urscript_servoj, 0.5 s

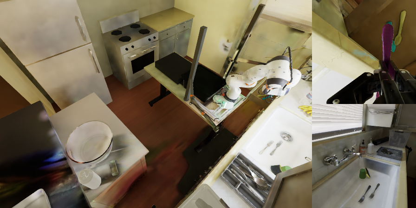R joints -45 32 80 -153 -91 172 67, 256 394 228, 9 50 -86, -77 59 25, 11. Camera 283 -1214 1348, -49 39 -78, 63 78 0
servoj([-0.7833, 0.5514, 1.3912, -2.6625, -1.5866, 2.9974, 1.1706])
rq_move(224)

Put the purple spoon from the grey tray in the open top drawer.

servoj([-0.4442, 0.8186, 1.1318, -2.4897, -1.8126, 2.9955, 1.2775])
rq_move(255)
